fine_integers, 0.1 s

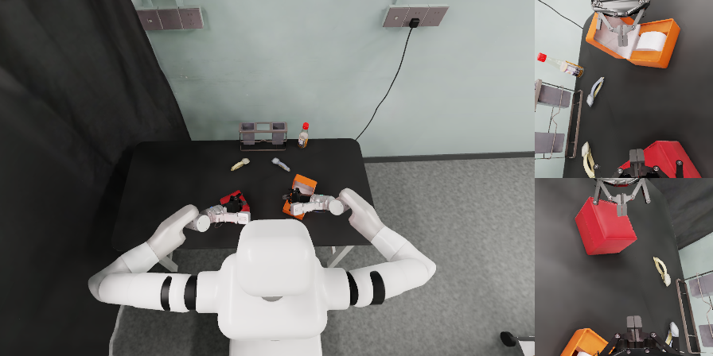R 423 -83 130, 39 76 -51, 76 4 65, 0. L 400 100 130, 53 -62 -57, -76 -5 -65, 0. Camera -111 23 1227, 50 -2 -87, -3 -100 1
42269,-8312,12990,-14760,-21805,-14874,0,39954,9989,12959,-17413,21475,-14397,0

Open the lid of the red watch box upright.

42439,-6220,12307,-13883,-22182,-14946,0,38733,12056,12554,-17649,20717,-14287,0
